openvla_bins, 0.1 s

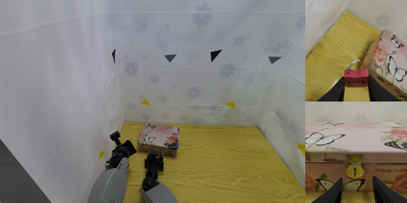R 23 300 875, 18 -45 88, 98 10 -15, 40. L -136 238 819, 1 -6 100, 87 -50 -4, 31. Base. Camera 776, 0 -83 -55

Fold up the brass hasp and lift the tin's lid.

129 127 129 128 128 128 112 128 128 128 128 128 128 55 128 128 128
